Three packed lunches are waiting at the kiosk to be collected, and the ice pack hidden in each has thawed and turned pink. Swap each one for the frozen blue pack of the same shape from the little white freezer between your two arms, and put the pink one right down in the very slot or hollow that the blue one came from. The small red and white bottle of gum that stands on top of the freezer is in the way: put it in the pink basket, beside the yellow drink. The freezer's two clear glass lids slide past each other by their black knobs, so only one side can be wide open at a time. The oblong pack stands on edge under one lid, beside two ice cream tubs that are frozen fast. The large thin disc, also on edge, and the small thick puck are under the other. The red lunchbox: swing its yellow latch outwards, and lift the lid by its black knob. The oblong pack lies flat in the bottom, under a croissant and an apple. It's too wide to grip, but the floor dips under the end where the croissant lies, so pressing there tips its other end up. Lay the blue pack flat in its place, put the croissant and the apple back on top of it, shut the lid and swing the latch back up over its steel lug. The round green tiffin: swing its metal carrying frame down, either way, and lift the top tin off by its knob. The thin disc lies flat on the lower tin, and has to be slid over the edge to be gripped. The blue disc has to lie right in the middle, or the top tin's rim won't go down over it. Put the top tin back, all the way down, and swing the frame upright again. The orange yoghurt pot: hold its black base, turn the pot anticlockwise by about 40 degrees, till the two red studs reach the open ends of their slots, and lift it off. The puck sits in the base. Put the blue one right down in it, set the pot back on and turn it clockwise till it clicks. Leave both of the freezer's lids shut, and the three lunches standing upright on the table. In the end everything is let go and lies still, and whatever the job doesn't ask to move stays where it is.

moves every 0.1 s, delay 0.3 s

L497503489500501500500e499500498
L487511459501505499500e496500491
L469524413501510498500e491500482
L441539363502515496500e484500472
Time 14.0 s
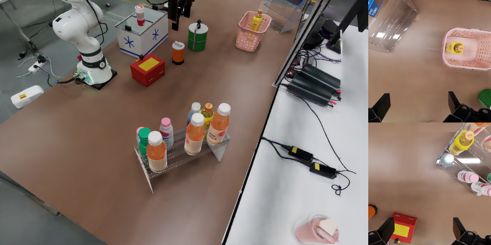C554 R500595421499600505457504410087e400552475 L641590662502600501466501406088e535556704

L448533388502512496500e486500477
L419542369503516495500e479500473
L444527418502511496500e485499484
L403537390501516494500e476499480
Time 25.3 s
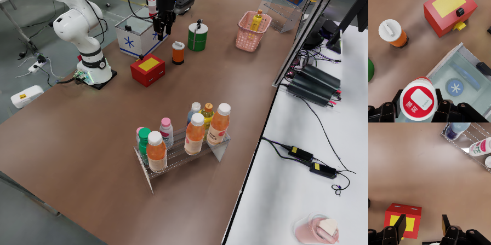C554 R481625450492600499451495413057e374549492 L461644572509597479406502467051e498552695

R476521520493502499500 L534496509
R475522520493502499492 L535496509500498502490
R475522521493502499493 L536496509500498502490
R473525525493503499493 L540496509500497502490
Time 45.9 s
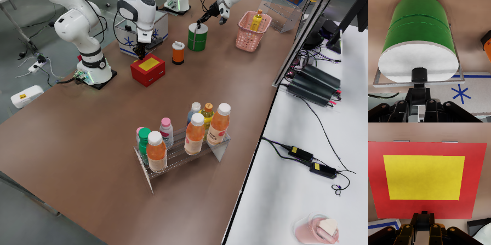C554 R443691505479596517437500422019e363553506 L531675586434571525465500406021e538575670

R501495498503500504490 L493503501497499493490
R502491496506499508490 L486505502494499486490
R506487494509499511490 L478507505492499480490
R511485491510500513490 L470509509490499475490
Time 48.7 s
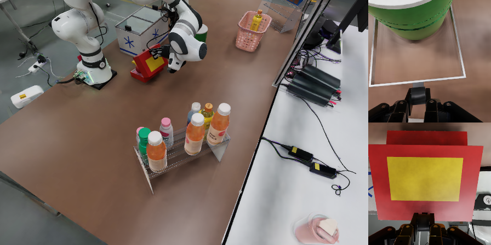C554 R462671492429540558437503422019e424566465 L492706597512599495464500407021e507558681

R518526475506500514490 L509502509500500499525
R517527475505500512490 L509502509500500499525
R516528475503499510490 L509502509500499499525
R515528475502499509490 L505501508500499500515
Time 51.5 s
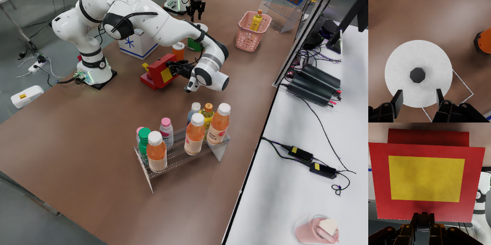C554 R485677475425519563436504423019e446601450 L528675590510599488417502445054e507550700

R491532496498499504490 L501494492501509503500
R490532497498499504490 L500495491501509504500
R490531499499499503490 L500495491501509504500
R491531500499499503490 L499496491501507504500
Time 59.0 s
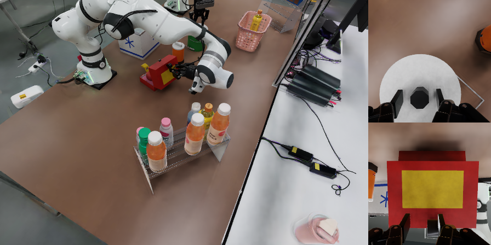C554 R492681471429535562434500425045e445598451 L533683584506599487410500456054e513554691

R478498499487499485500
R479500498492499490500
R482502496496498494500
R487506494499498496500
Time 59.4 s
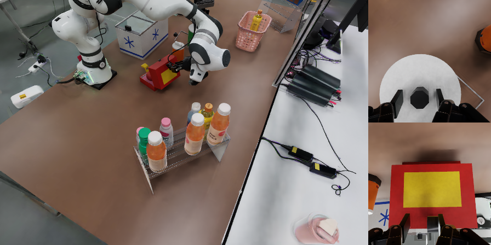C554 R491678472440560553433499426045e435579457 L533683584506599487410500456054e513554691

R491506493499498496460
R493506492499498496460
R494502494499499497460
R495499496499499498473
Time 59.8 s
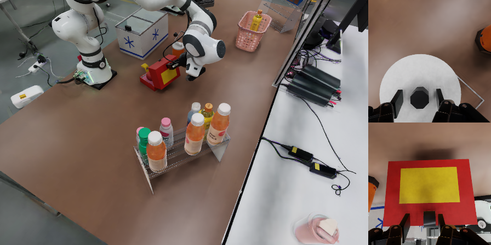C554 R488678473441562551434499425043e430573460 L533683584506599487410500456054e513554691

R497498499500500498480
R498498500500499499480
R499498500501499500480
hold
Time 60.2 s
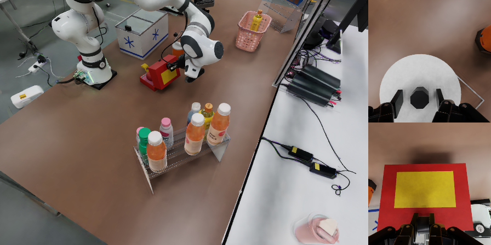C554 R487679472442564550434499425019e429572460 L533683584506599487410500456054e513554691

hold
hold
hold
hold
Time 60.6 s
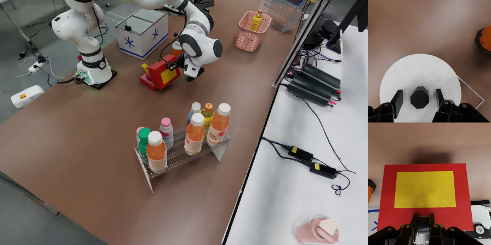C554 R486679472442565550434500424019e428571461 L533683584506599487410500456054e513554691

hold
R503501496503500504490
R507503494506500507490
R511505491508500510490
R516508490510501512490
R519510490510501512490
R521512490510501512490
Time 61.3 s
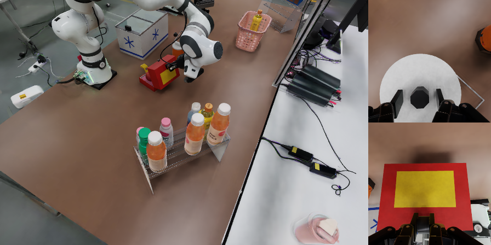C554 R486679470440561552435500424019e431574459 L533683584506599487410500456054e513554691

R522513490510501512490
R522514491510501513490
R521515492509501512490
R520515494507501511490
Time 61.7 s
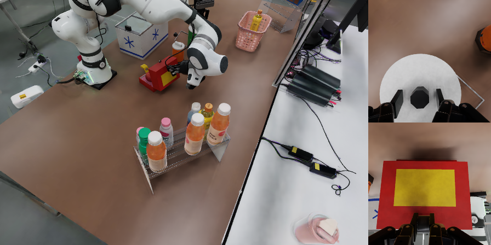C554 R488680468434550556435501424019e437584454 L533683584506599487410500456054e513554691

R519514496506502510490
R518514498504502509490
R517513500504502509490
R517513501504502508490
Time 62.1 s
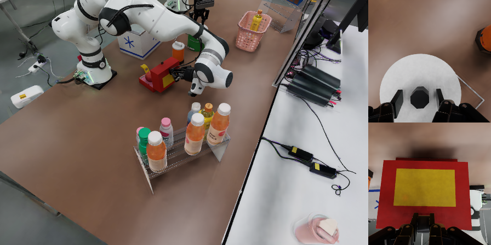C554 R491683464429536561436502423019e445600449 L533683584506599487410500456054e513554691

R516512503503502508490
R515511505501502506490
R513509506500502504490
R512508507499503503490
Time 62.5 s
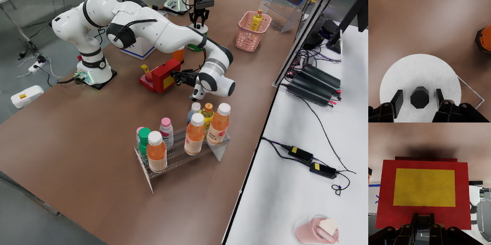C554 R492684462427528562436502423019e448611448 L533683584506599487410500456054e513554691

R511507508498503502490
R511507508498503502490
R510506509498503501490
R509506509498503501490
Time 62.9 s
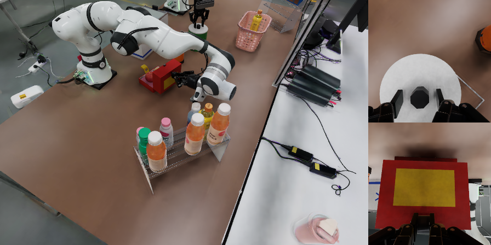C554 R493685461426526562437502423019e450618448 L533683584506599487410500456054e513554691

R507505508
R504504506
R502503503
R500502501
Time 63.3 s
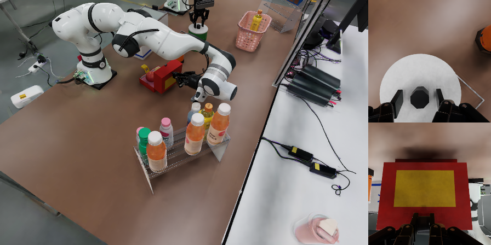C554 R495686462426526563435500424019e451620449 L533683584506599487410500456054e513554691

R500502500
R500502500
R500502500
R500502500
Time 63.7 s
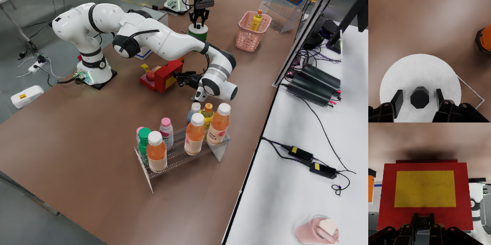C554 R496686463427526563435499424019e451621449 L533683584506599487410500456054e513554691

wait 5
R498501500501500500526 L499500500500500500460
R498501500501500500526 L499500500500500500460
R498500500501499500526 L499500500500500500460
R496497499501499501517 L500500500500500500465
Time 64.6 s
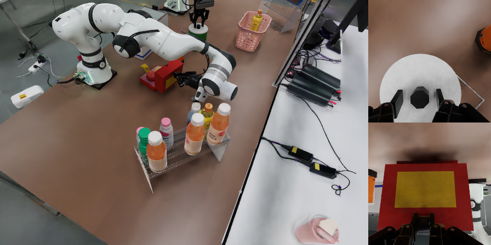C554 R496686463427526563434500425019e451621449 L533683584506599487410500456052e513554691

R497493497 L500500500500500500473
R498493496 L500500500500500500473
R498493496 L500500500500500500473
R498493496
